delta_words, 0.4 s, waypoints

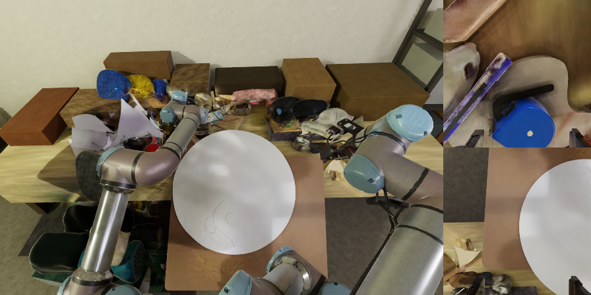R 363 576 492, -2 89 46, -100 -3 1, 88. L -318 921 954, -28 96 -9, -14 -13 -98, 88. Camera 1304, -2 72 70, 100 3 0

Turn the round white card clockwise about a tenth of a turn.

L right 49 up 163 near 48 tipaway 6 ccw 22 tipright 9 close 18
